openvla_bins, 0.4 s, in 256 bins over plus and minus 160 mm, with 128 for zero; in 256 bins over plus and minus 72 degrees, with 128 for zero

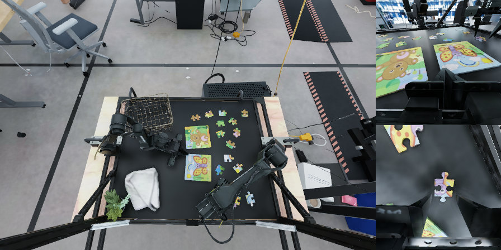R 129 373 802, 0 42 91, -67 68 -31, 52. L -9 172 907, 90 37 22, -27 88 -39, 0. Camera 910, 0 -42 -91

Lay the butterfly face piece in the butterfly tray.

128 133 136 128 129 130 162 128 128 128 128 128 128 0
